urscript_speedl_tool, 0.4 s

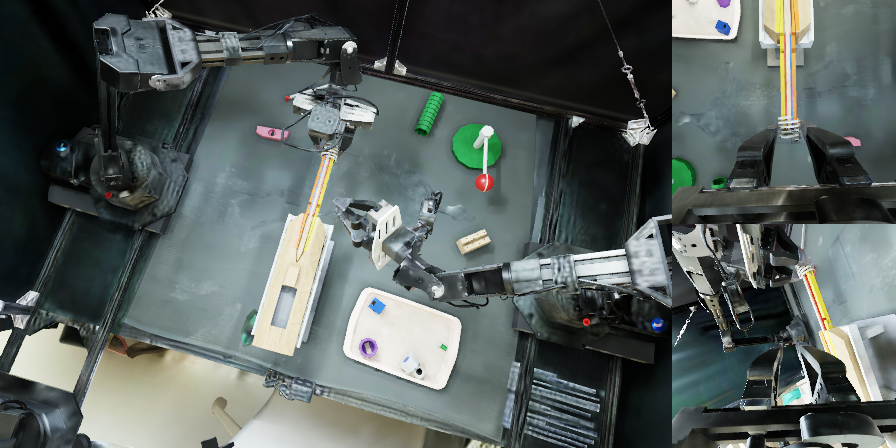R 7 714 217, -67 29 68, 6 94 -35, 18. L -14 811 363, -14 85 -50, -97 -1 24, 33. Camera 936, 0 97 25, 100 0 0

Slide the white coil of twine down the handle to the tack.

speedl(in_tool([-0.099, 0.007, -0.032, -0.18, 0.15, 0.65]), a=5) # right
rq_move(238) # right
speedl(in_tool([0.000, 0.000, 0.000, 0.00, 0.00, 0.00]), a=5) # left
rq_move(255) # left
